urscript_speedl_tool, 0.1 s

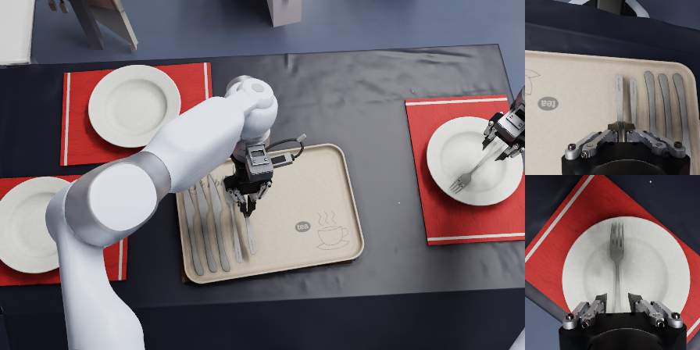R 486 1144 485, -2 100 -2, -68 0 73, 31. L -33 1165 356, -5 93 -36, -97 -13 -22, 7. Camera 1225, 0 93 36, 100 0 0

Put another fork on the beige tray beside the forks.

speedl(in_tool([0.000, 0.000, 0.000, 0.00, 0.00, 0.00]), a=5) # right
rq_move(164) # right
speedl(in_tool([-0.004, -0.009, 0.032, 0.06, 0.02, 0.02]), a=5) # left
rq_move(255) # left
